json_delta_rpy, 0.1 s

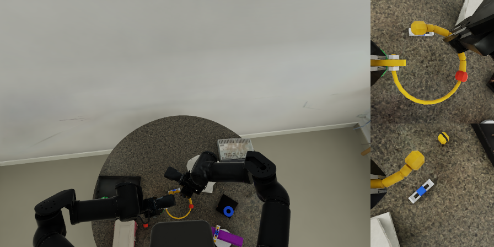R 364 -26 104, 1 19 -98, 87 -48 -8, 12. L 297 93 119, 16 -31 -94, -98 -19 -11, 9. Camera 48 -6 1388, 48 -3 -88, -4 -100 1

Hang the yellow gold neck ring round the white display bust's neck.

{"right": {"position": {"x": -1.3, "y": -5.0, "z": -0.9}, "rotation": {"roll": -0.1, "pitch": 0.0, "yaw": -4.4}, "grip": 0.00}, "left": {"position": {"x": -0.9, "y": -1.0, "z": -1.0}, "rotation": {"roll": -0.4, "pitch": 0.1, "yaw": -1.5}, "grip": 0.00}}
